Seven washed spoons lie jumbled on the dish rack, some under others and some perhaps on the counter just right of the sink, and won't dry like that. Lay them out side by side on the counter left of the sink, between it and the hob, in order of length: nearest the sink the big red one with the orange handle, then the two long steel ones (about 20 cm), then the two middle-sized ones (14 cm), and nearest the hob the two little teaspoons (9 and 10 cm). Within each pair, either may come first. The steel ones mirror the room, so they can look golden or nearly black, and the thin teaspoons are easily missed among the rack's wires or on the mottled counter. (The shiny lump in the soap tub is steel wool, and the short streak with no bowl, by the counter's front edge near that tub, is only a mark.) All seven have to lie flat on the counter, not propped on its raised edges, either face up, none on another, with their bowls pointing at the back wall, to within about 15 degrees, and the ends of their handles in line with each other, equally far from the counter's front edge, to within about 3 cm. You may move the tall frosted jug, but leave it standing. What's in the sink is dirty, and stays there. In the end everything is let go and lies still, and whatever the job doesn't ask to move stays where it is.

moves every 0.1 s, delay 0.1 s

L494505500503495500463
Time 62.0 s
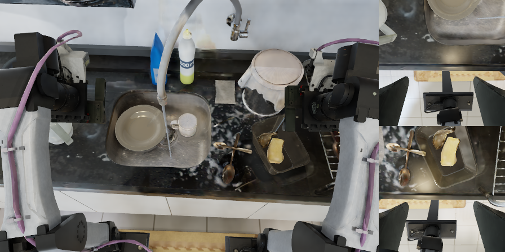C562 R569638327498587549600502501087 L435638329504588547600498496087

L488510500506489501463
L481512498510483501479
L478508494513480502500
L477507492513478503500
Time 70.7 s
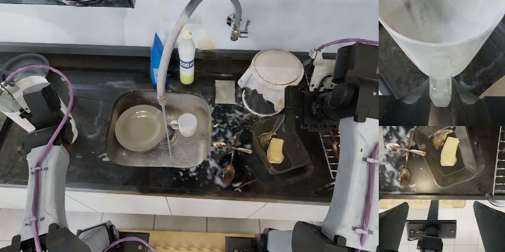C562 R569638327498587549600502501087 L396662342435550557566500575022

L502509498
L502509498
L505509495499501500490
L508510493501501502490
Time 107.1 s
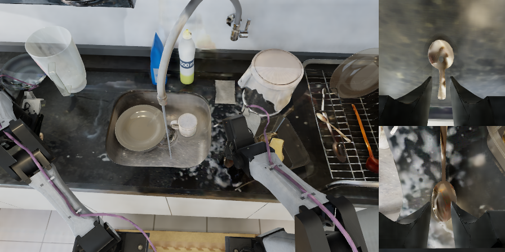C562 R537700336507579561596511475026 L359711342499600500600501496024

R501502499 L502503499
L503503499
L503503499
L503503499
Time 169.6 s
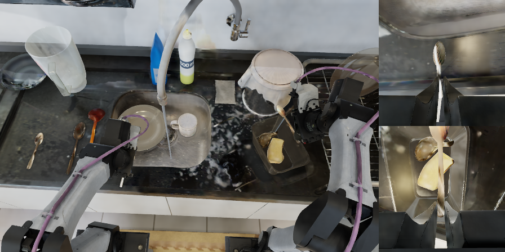C562 R578674337481587546593502536009 L443701315498594533598508482005

R471511491497507503492 L466500500497506498496
R472513490497507503492 L466500502498506498496
R472513491497507502492 L467499506498506498496
R472514490498508502492 L466497510499506497496
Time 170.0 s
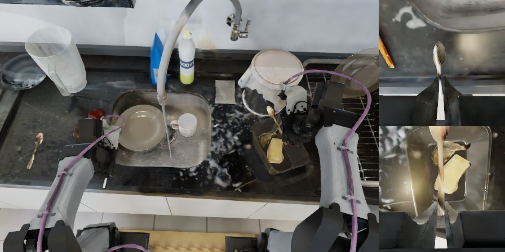C562 R569674335481586547595504531009 L429702314497595530599508485005

R473514491498508502492 L465494514500506497496
R474516490497508502492 L465494514501506497496
R474517490497508502492 L464495514501506498496
R474518490498508502492 L464495514501505498496
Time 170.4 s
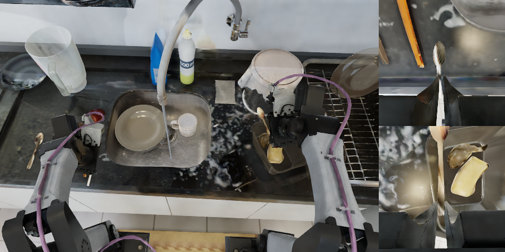C562 R560676334482585549597505526009 L416701316496596529599508487005

R475519490498509502492 L463495515501505498496
R476519491498509501492 L463496516501504497496
R477520491498509501492 L462496516501504497496
R478522491498509501492 L462497515501503497496
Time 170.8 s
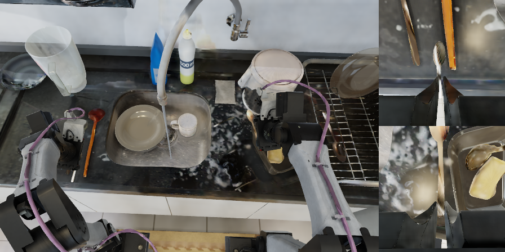C562 R551679333483584551598508520009 L403700319495596528599508489005

R479522491498509501492 L462497515502503498496
R479523491498509501492 L462497515502503498496
R480524491498509500492 L462497515502503498496
R480524491499509500492 L461498515502503497496
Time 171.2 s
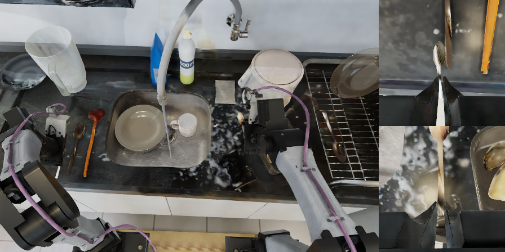C562 R543683333484583553598510515009 L391699322494596528599509491005

R481525491499509500492 L460499515502502497496
R483525492499509500492 L460499516502502498496
R484526492499509499492 L460499516502502498496
R485528492498508498492 L460500515501502498496
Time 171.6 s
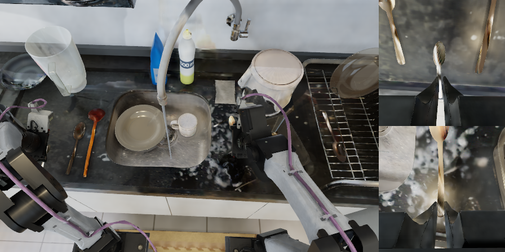C562 R535687332485582556599512509009 L377698325493596527599509493005

R486532491496508498492 L459501515501502498496
R490537490494508496492 L460502514501501498496
R493540489493507495492 L459503514
R498540489491505494492 L459506513501501497496
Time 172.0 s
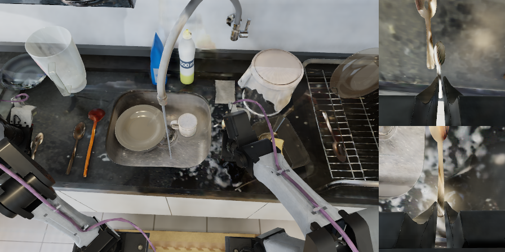C562 R528694331488582555599513503009 L362697329492596526599510496005

R503539489491504493492 L460509513501501497496
R505531490493503493492 L473510511501501497496
R505527490493501494492 L483517508500502495496
R506524491494501494492 L490521507499502494496
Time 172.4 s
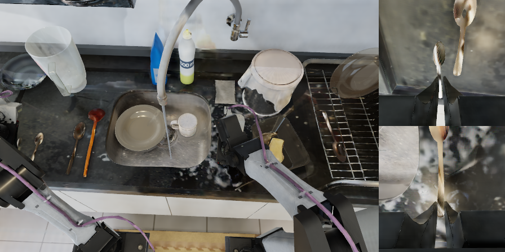C562 R528700330491586551599510499009 L353699331491597525600509498005

R506524491494500494492 L490525506499502494496
R506521491495500495492 L494521504499502494496
R506520491495500495492 L497518503500502495496
R506520491495500495492 L498516504500502496496
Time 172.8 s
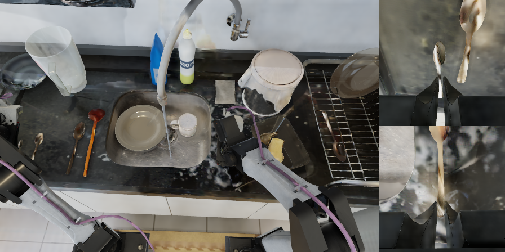C562 R528703329493587548600509498009 L351704332495598521600505498005

R506520491495500495492 L498516504500502496496
R506519491495500495492 L499518503500502495496
R505518491496500495492 L499516503500502495496
R505519491496500495492 L499515503501502496496
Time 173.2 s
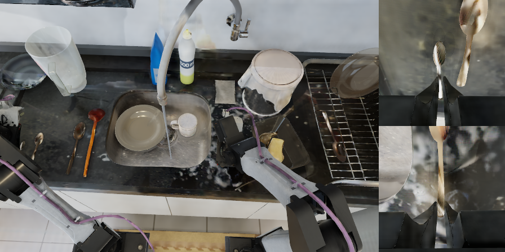C562 R528704329494588546600508498009 L351707332497598520600503498005

R506519491495500495492 L499515503501502496496
R506519491495499495492 L499515503500502496496
R506517491496499495492 L499515503501502496496
R505515492497499496492 L499513503501502496496
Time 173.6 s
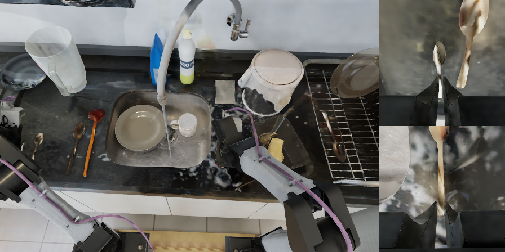C562 R528706329494589545600507498009 L351708331498598519600502498005

R505515492497499496517 L499510504501502497521
R505515492497499496517 L498510504501502497521
R506515491496499495513 L498510504501502497515
R505513492497499496500 L500508503501502497500
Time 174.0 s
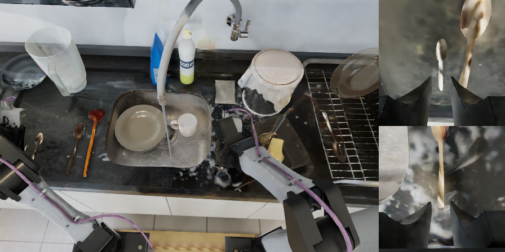C562 R529707328495590544600506498025 L351710332499598519600502497025

R503508495498500497500 L501504502502501497500
R502503498 L501500502
L500499502
hold
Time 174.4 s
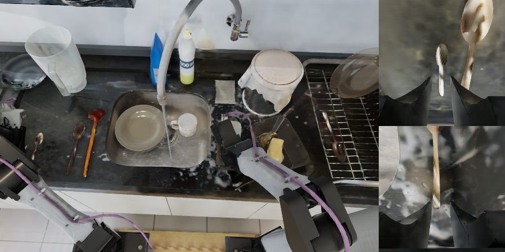C562 R530709327498591542600504498025 L351711332501598520600500496025

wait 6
R499498501501499501500 L500496500500500501500
R499496501 L499492501501500502500
R498493502503500501500 L498485501502500504500
R498490503504500502500 L497477502503500505500
R498486504505500503500 L502465501504500507500
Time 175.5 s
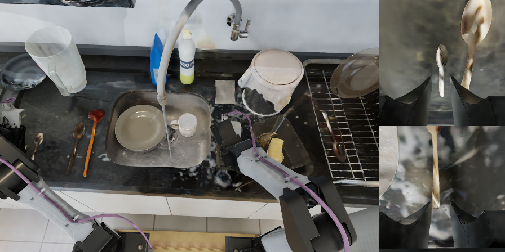C562 R530709327498591542600503498025 L350711333501598521600499496025

R498482505506500503500 L507453501507500509500
R497479506508500504500 L521454498507500509500
R497477506508500504500 L532463497507500508500
R499472507509500505500 L543479494504500503500
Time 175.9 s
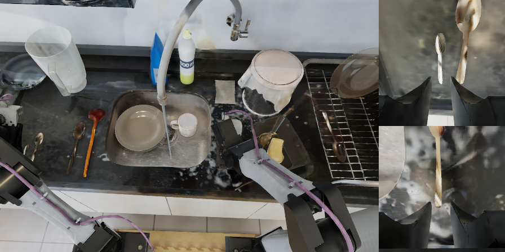C562 R529705328496588547600506498025 L354701331494596527600507496025

R500470507510500505500 L549489495
R507466508508500504500 L549493495
R514465508506499503500 L548492494503499501500
R519465511505499503500 L546490493504498501500
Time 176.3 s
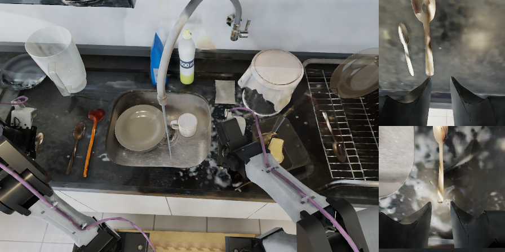C562 R530699328494586551600508499025 L367702328496596526600505495025

R518462516506498504500 L546491493504498501500
R518463516505497503500 L547492493503498501500
R518465514503496503500 L548494493503498500500
R519467514503496503500 L547495493503498501500
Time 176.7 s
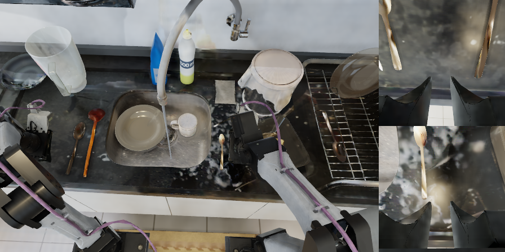C562 R538693329496586550600506497025 L381701325497596528600505494025

R519468514504496503500 L546495492503497501500
R519469514504496502500 L546496492502497501500
R519470513504496502500 L544497491502497501500
R520472514504496502500 L543498490502497501500
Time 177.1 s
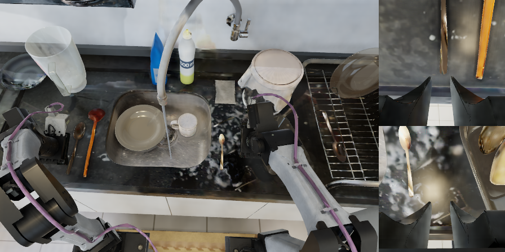C562 R547687331497588548600505498025 L397701323499595530600503493025

R520474513503496502500 L543498489502496502500
R520477513502496502500 L543499489502496502500
R520480513502496502500 L542499490501496502500
R521482512502496501500 L541501489501495502500
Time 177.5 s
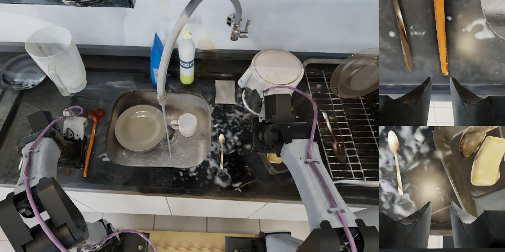C562 R554682332497588547600504498025 L410701320500595531600502492025

R521482512502496501500 L541501489501495502500
R521483513503496501500 L540502489501494502500
R522484513503496502500 L539502489502494502500
R522485512502496502500 L539503489502493502500
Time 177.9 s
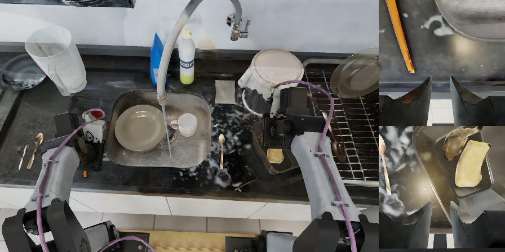C562 R563680334497589545600503499025 L427701318501595531600502490025

R522486513502496502500 L538502490502493503500
R522486513503496501500 L538502492502493503500
R522487512503496501500 L537503491502492502500
R522487512503496501500 L536504491502491502500
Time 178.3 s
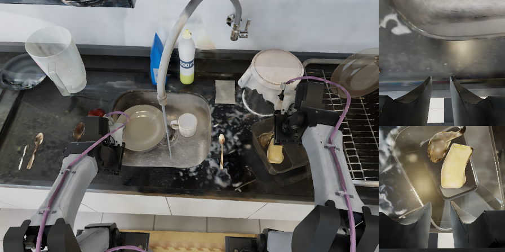C562 R571679335498590543600502500025 L442701316502595532599501489025

R523488513503496501500 L535504492502491502500
R523488513503496501500 L535504494502491502500
R523489512503496501500 L534504496502492502500
R523489512503496501500 L534504499502492502500
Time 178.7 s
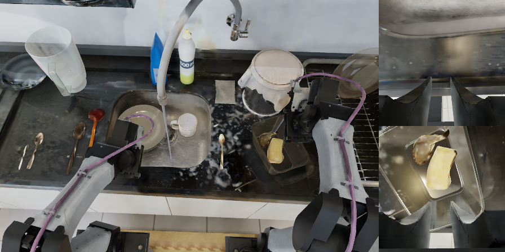C562 R579678337498591541600502502025 L456702313503595531599501489025

R524489512503497501500 L535502503503492502500
R524489513503497501500 L537498510505492502500
R524490513504497501500 L538495514506492501500
R524490512504497501500 L538495517506492500500
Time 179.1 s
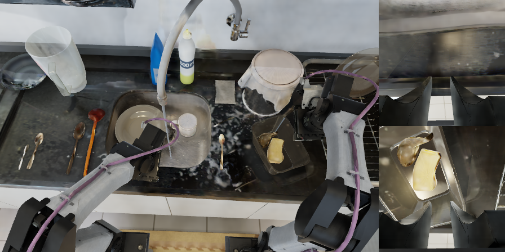C562 R586678339498592540600501503025 L468704312501596528599502489025

R525491512503497501500 L538495517506493500500
R525491512503497501500 L538495519505494500500
R525492512503497501500 L538495520505494500500
R525492512503497501500 L537495521504495500500
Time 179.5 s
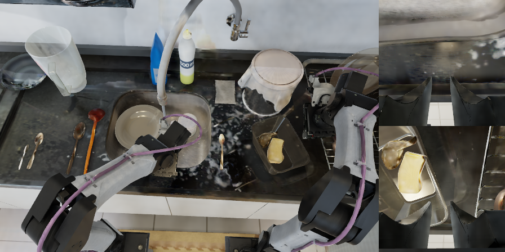C562 R594678340498592538600500504025 L482703316501596529600501491025

R525491512504497501500 L536495520504495500500
R525492512504497501500 L535496521503496500500
R525492511504497501500 L535495521503497500500
R526493512504497500500 L535495522502497500500
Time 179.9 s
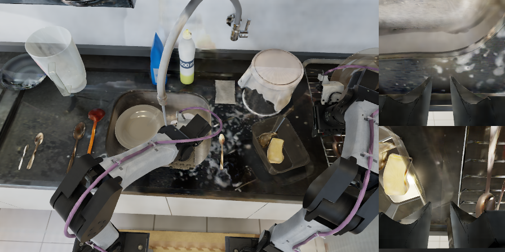C562 R602678342498593537600500505025 L497703322503596528600500493025

R526493512503498500500 L536495522502498499500
R526493511503498500500 L537495523502498499500
R527494511503498501500 L537496521
R527494510503498501500 L538496521501499498500
